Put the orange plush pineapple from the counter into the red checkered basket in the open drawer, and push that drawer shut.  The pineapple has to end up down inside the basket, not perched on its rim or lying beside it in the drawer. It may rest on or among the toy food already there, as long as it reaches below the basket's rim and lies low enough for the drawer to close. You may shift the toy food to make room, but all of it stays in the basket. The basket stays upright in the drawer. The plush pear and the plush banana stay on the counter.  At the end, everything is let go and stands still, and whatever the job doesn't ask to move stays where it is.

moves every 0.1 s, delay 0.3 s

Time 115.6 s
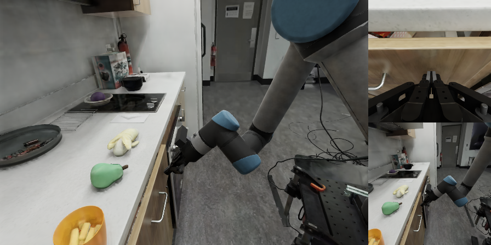C527 R479617379430571506509500600001

R485500501
R485500501
R485500501
R487500501
R489500501
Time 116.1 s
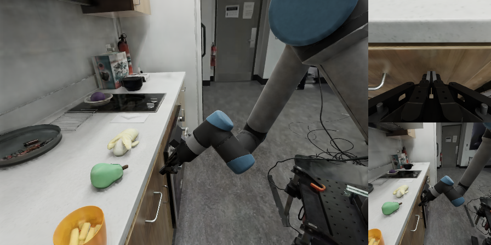C527 R475617380430571506509500600001

R491500501
R493500501
R494500501
R496500500
R502499500
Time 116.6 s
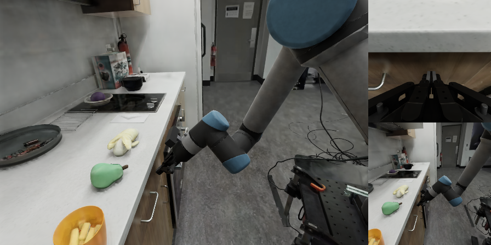C527 R472617380430571506509500600001

R508497499
R513496499
R517493499
R519491499500500501540
R519489499501500501540
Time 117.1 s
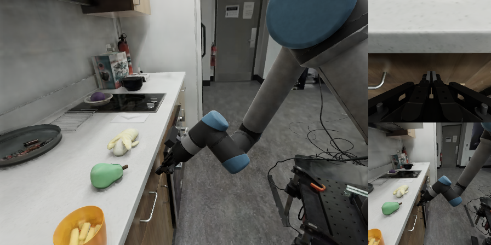C527 R472617380430571506509500600001

R518489500501500501540
R517489500501500501540
R515489500500500500538
R514490500500500500523
R512491500500500500508
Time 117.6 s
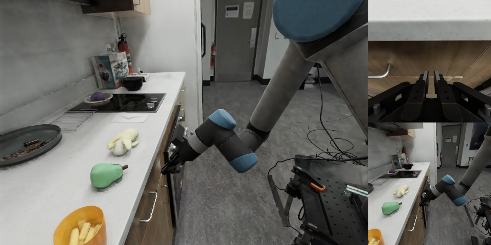C527 R477616379430571506509500600010

R510492500500500500508
R509492500500500500540
R508493500500500500537
R508493500501500500536
R507494500501500500536
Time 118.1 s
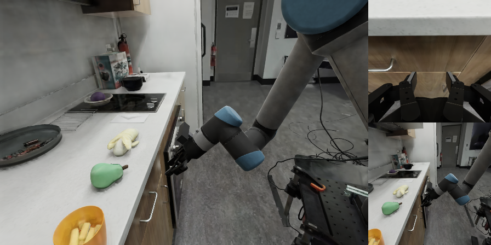C527 R482613379430571506509500600049

R507494500501500501526
R506494501500500501511
R505494501
R504494501
R504495501
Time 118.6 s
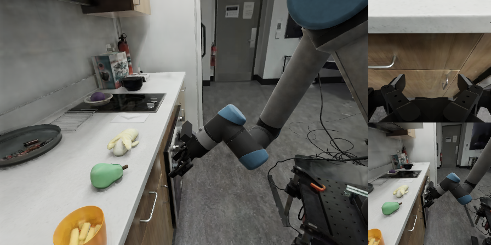C527 R485612378430571506509500600085

R504495501
R503496501
R503496501
R503496500
R503496500
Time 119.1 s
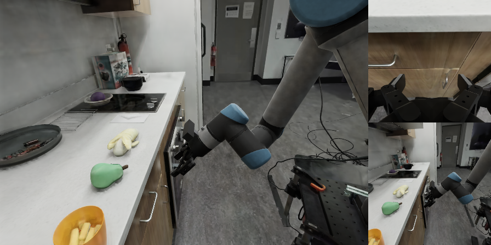C527 R486611378430571506509501600085

R503495500
R503495501
R503495501
R503496501
R503496501
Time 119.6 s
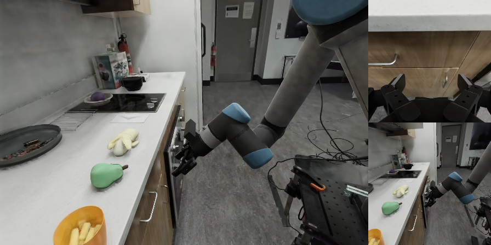C527 R487611378430571506509501600085

R502497501
R501497500
R500497500
R500498500
R500498501
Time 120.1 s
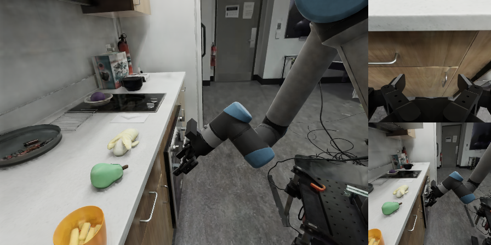C527 R488610378430571506509501600085

hold
hold
hold
hold
hold
hold
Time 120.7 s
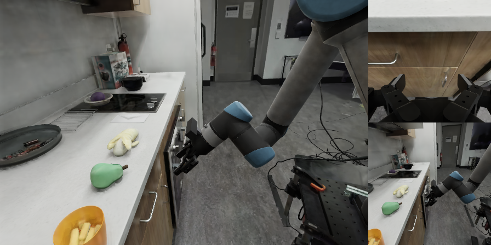C527 R488609378429571506509500600085

hold
hold
hold
hold
hold
